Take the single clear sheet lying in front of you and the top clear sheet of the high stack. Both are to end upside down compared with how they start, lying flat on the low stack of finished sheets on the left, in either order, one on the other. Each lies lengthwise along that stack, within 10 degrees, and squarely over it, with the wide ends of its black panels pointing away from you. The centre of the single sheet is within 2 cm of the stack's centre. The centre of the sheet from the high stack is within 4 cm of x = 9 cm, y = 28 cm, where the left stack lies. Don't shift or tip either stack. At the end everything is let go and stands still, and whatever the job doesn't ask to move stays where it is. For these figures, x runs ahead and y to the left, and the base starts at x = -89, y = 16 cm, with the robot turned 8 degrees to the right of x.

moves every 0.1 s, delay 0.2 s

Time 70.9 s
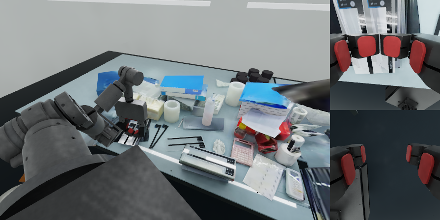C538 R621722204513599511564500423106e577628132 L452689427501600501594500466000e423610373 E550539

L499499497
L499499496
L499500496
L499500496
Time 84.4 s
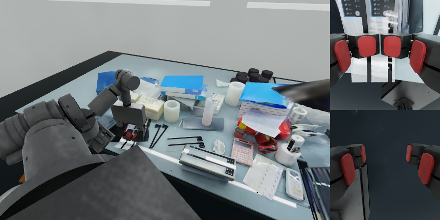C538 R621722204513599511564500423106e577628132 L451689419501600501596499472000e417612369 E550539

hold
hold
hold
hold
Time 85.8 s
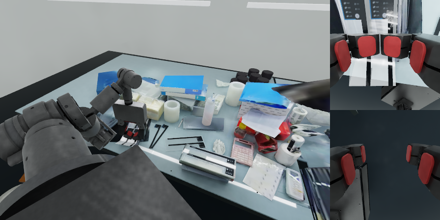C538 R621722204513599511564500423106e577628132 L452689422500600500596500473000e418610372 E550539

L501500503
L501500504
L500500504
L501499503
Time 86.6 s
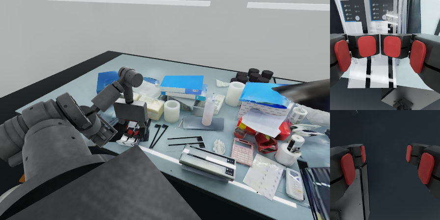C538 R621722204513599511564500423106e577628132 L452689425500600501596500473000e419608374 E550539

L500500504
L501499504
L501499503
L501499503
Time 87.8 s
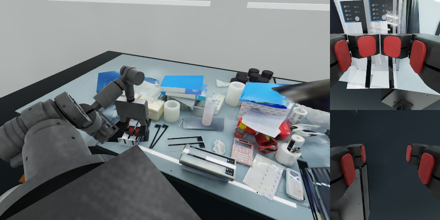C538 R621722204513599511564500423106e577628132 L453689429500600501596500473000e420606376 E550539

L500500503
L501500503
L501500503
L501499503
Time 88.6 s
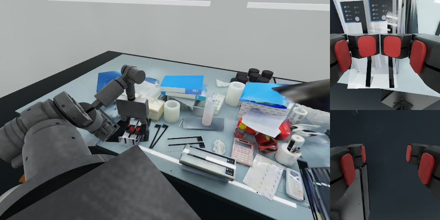C538 R621722204513599511564500423106e577628132 L454689432500600500596500473000e421604378 E550539

L501499503
L501500503
L501500503
L500499503
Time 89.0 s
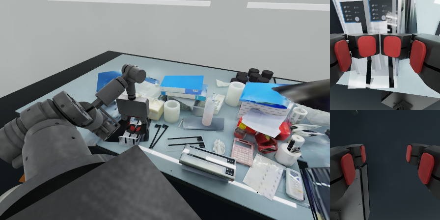C538 R621722204513599511564500423106e577628132 L454689433500600501596500473000e422603378 E550539

L501500503
L501500503
hold
hold
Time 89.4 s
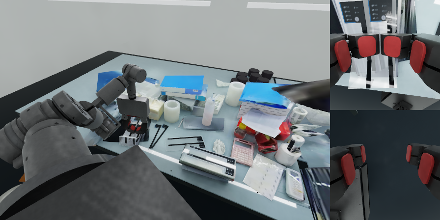C538 R621722204513599511564500423106e577628132 L455689434500600500596500473000e423603379 E550539

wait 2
L500500501
L500500503
L501500503
L501500504
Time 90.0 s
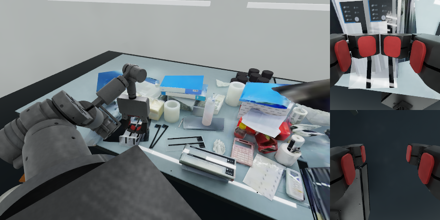C538 R621722204513599511564500423106e577628132 L455689435500600500596500473000e423602380 E550539

L501500502
L501500502
L501500503
L501499504
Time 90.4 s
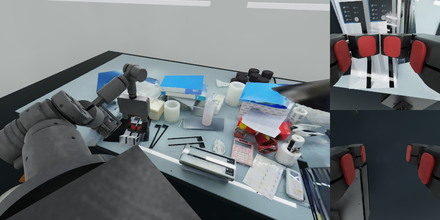C538 R621722204513599511564500423106e577628132 L455689436500600500596500473000e423601380 E550539

L500500500
L500500500
hold
hold
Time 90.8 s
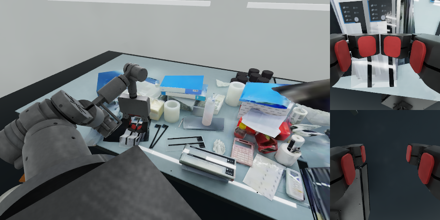C538 R621722204513599511564500423106e577628132 L455689437500600501596500473000e424601381 E550539

hold
hold
hold
hold
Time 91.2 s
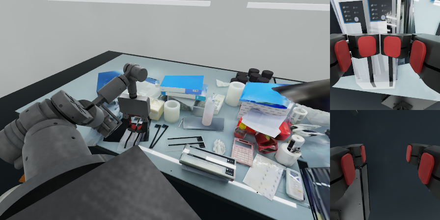C538 R621722204513599511564500423106e577628132 L455689437500600500596500473000e424601381 E550539

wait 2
L500500501
L501499503
L501499504
L501500504
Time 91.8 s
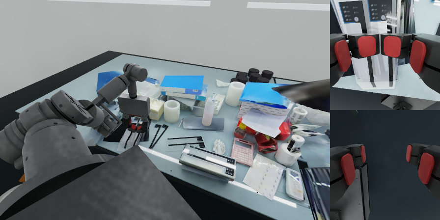C538 R621722204513599511564500423106e577628132 L455689437500600500596500473000e424601381 E550539

L500500503
L501500502
L501499503500501500500
L501499504
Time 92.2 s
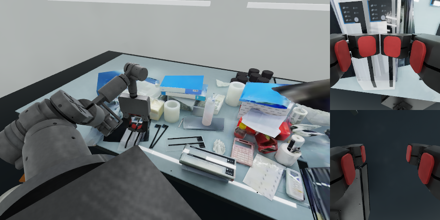C538 R621722204513599511564500423106e577628132 L456689438500600500596500473000e425600382 E550539

L501500504
L501500504
L500499504
L500499504
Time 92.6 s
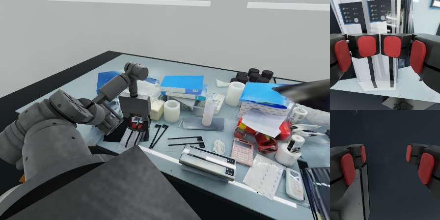C538 R621722204513599511564500423106e577628132 L456689440500600500596500472000e425599382 E550539

L501499504
L501500503
L501500503500501499500
L501500504
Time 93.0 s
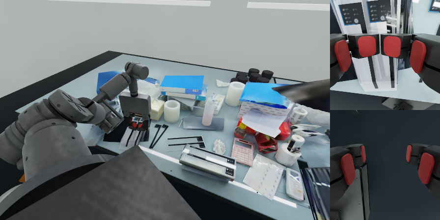C538 R621722204513599511564500423106e577628132 L456689441500600500596500472000e426598383 E550539

L501500504
L501499504
L501499504
L501500504
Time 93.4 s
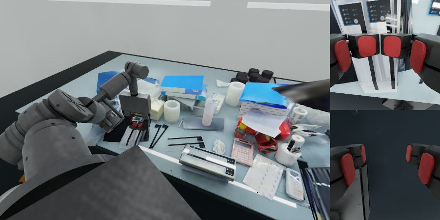C538 R621722204513599511564500423106e577628132 L456689443501600500596500471000e426597384 E550539

L501500503
L500499503
L500499504
L501500504
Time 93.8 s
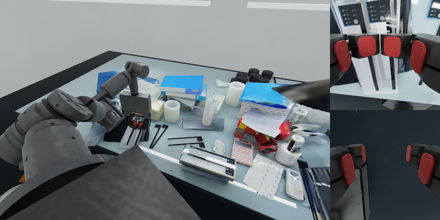C538 R621722204513599511564500423106e577628132 L457689444501600500596499471000e427596385 E550539

L501500504
L501500503
L501499504
L501499504
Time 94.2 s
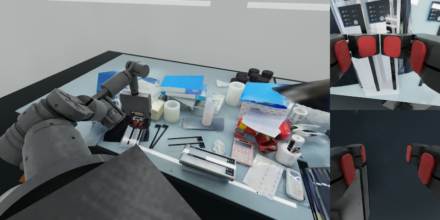C538 R621722204513599511564500423106e577628132 L457689445501600500596499471000e428595385 E550539

L501500504
L501500504
L501499504
L501499503500501500500
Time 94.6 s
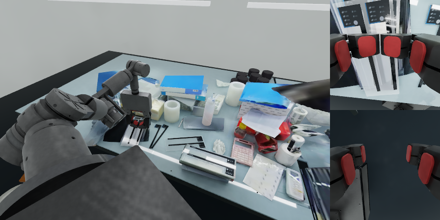C538 R621722204513599511564500423106e577628132 L458689447501600500596499471000e429593386 E550539

L501500504
L501500504
L501499504
L501499503
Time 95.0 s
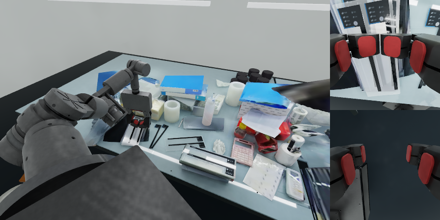C538 R621722204513599511564500423106e577628132 L458689448501600500596499471000e430592387 E550539

L501500503
L501500504
L501500504
L500499502
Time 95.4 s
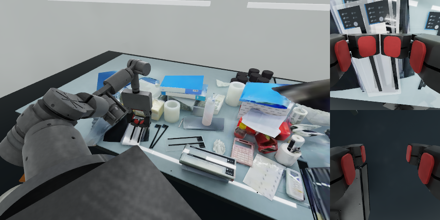C538 R621722204513599511564500423106e577628132 L458689450501600500596499471000e431591388 E550539

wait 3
L500501500
hold
L500500500500502501500
L500500500500503501500
L500500500500504500500
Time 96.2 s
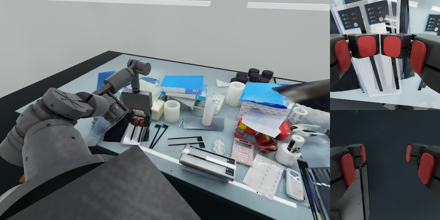C538 R621722204513599511564500423106e577628132 L458689450501600500595500470000e431590388 E550539

L500500501500505500500
L500500501500506500500
L500500500500506500500
L500500500500504500500
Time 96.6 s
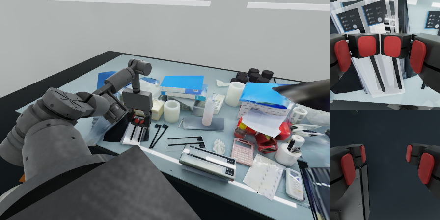C538 R621722204513599511564500423106e577628132 L458689450500600500593500464000e431590388 E550539

L500500500500504500500
hold
hold
hold
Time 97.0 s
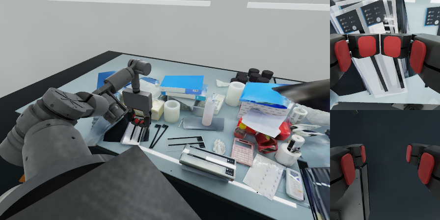C538 R621722204513599511564500423106e577628132 L458689450500600500591500458000e431589388 E550539

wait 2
L500501501
hold
L501500500500502500500
L501499500500504500500
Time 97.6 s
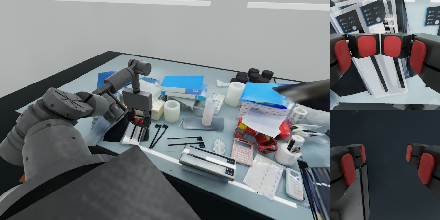C538 R621722204513599511564500423106e577628132 L458689451500600500591500458000e431589388 E550539

L500500500500505500500
L500500499500505500500
L501500499500505500500
L501500500500504500500
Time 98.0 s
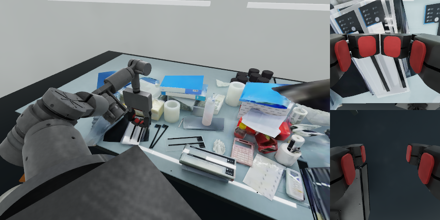C538 R621722204513599511564500423106e577628132 L458689450500600500589500453000e431589389 E550539

L500500500500503500500
hold
hold
hold
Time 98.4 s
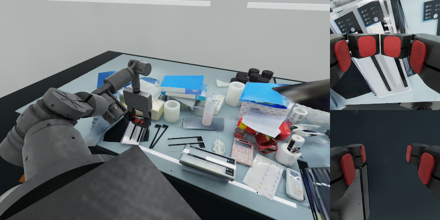C538 R621722204513599511564500423106e577628132 L458689450500600500586500449000e431589388 E550539

hold
L500497500
L500493500
L500482500500500500514
L501473500501500499507
L511465497502496498531
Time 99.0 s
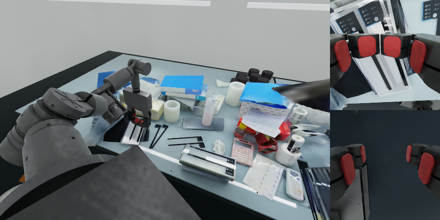C538 R621722204513599511564500423106e577628132 L458686450500600500586500449002e430589389 E550539

L520462492503492498530
L531469488503488499539
L540479485503485499539
L545487484503484499529
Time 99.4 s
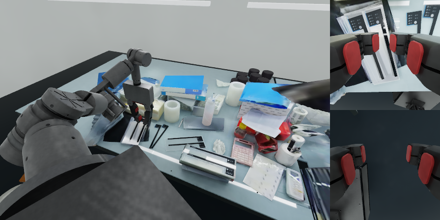C538 R621722204513599511564500423106e577628132 L464673448502600504590500456044e431588389 E550539

L546492484502485499518
L547495484502485500521
L548495484502485500519
L548496483501486500512
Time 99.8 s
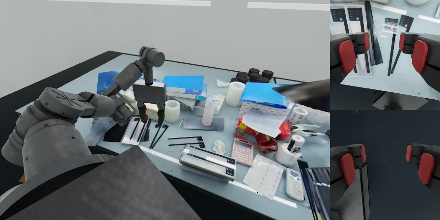C538 R621722204513599511564500423106e577628132 L483669442502600508598500478090e443591387 E550539

L547497484501486500512
L538498488501489500500
L528499491501492500500
L514499496500496500507
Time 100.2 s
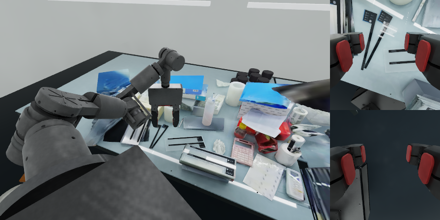C538 R621722204513599511564500423106e577628132 L504668434500600510600500500102e459591384 E550539

L504499499
hold
hold
hold
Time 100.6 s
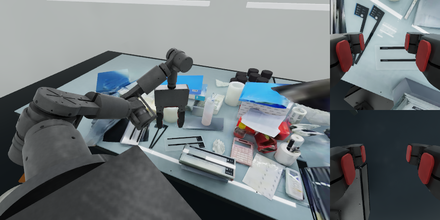C538 R621722204513599511564500423106e577628131 L507667433499600510600500503106e463590383 E550539

B496498500
B493495500
B489492500
B486489500
B485487500
B485486500
B485486500
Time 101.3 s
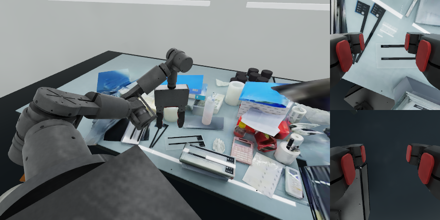C538 R621722203513599511564500423106e577628130 L507667432499600510600500503106e463590382 E550539

B485486500
B485486500
B484486500
B484486500
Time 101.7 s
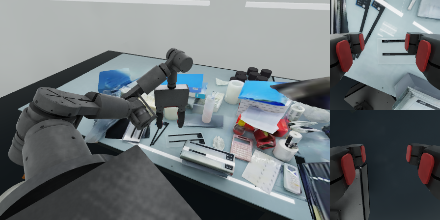C537 R620721200513599511563500422106e575628128 L508667430500600510600500502106e464590381 E550539

B484486500
B485486500
B485486500
B485486500
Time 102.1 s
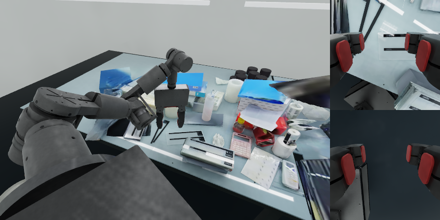C538 R621719201513599511564500423106e577626129 L507665430499600510600500503106e463587380 E550539

B485486500
B485486500
B485486500
B485486500
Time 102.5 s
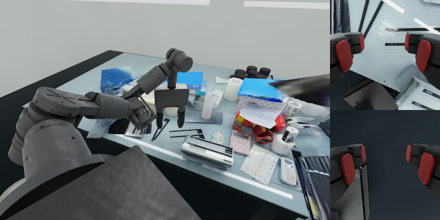C537 R622722200513599511564500423106e578629127 L507668428499600510600500504106e463591378 E550539

B485486500
B485486500
B485487500
B484487500
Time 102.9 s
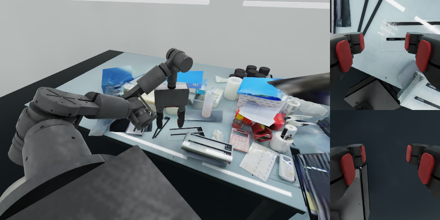C538 R620726199513599511564500423106e576632127 L505671427499600510600500504106e461594377 E550539

B484487500
B484486500
B485486500
B485486500
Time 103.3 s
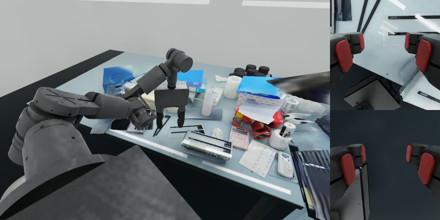C538 R619724197513599511563500422106e574631125 L507670427500600510600500502106e463592378 E550539

B489489500
B492492500
B496495500
hold
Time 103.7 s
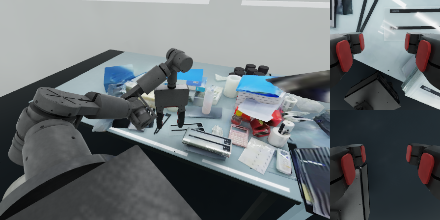C538 R624723202513599511565500424106e580630129 L507669429499600510600500504106e464592380 E550539

hold
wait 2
L500505507498499499500
L500510513496499499500
L500514518496499499500
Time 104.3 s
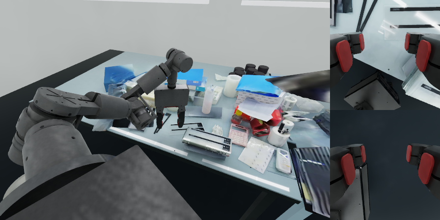C538 R623723201513599511564500423106e579630128 L508670430500600508600500504106e465590380 E550539

L500517520496499499500
L500521519
L501521517
L500517511
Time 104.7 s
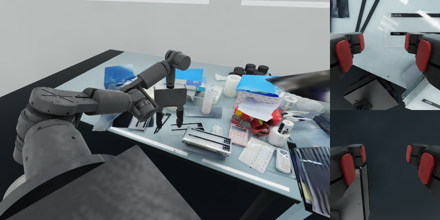C538 R623723201513599511564500423106e579630128 L507676437500600503600499506106e466584382 E550539

L501511507
L501505503
hold
hold
